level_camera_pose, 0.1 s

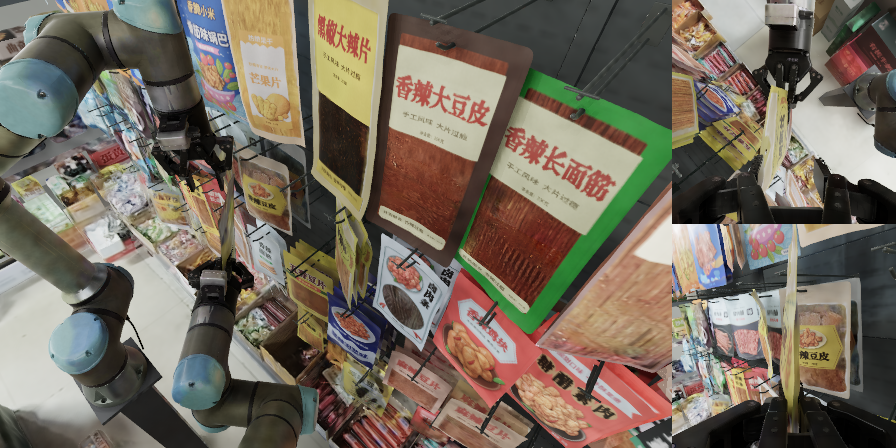R -231 658 513, -8 19 98, 99 14 5, 7. L -244 488 554, 3 100 -2, -99 3 -13, 50. Camera 1816, 0 73 68, 100 -1 0
R442664378492519598599514505007 L439622388503600498401503487050

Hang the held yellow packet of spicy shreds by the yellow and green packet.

R443665376486525596592540503000 L430617390514599491409510460050
